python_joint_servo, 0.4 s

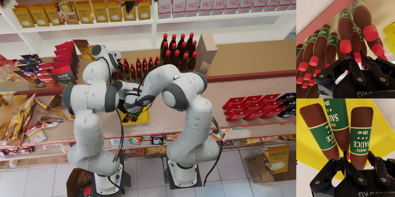R joints -3 28 40 -127 -51 139 124, 441 62 51, 16 -18 -97, 73 69 0, 55. L joints -21 22 15 -113 -38 153 59, 692 142 174, 36 -24 -90, 57 82 1, 20. Camera -161 -16 1234, 47 -3 -88, -8 -100 -1
right.servo_j([-0.049, 0.484, 0.700, -2.225, -0.895, 2.423, 2.168])
right.gripper.move(0.055)
left.servo_j([-0.373, 0.392, 0.258, -1.974, -0.662, 2.674, 1.027])
left.gripper.move(0.020)

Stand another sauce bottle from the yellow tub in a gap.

right.servo_j([-0.041, 0.485, 0.691, -2.220, -0.895, 2.422, 2.168])
left.servo_j([-0.367, 0.392, 0.251, -1.974, -0.662, 2.678, 1.028])
left.gripper.move(0.000)
